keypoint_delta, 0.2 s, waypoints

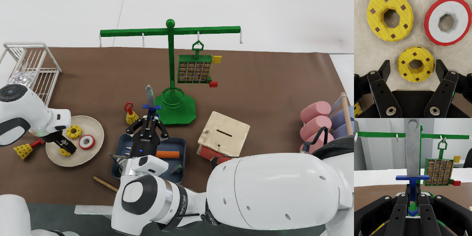R -81 621 400, 13 -1 99, 99 0 -13, 12. L -436 831 378, 1 100 -1, 84 -1 -54, 74. Camera 856, 0 85 52, 100 0 0

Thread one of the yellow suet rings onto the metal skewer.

R500500500513501498488501502 L503506496502502499494500504
